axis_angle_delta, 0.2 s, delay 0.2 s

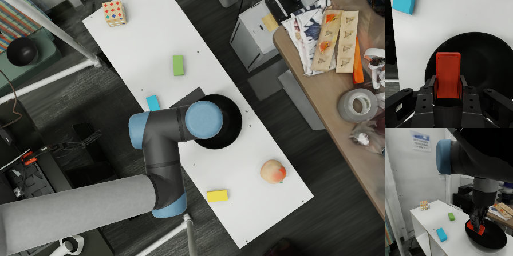R 652 -109 114, 0 0 -100, 100 9 0, 29. Camera 607 -137 1026, 2 4 -100, 86 -50 0

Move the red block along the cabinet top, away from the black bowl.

position: -1.8 16.9 -0.5; rotation: 0.01 0.02 -1.00 0.4; gripper: 0.0
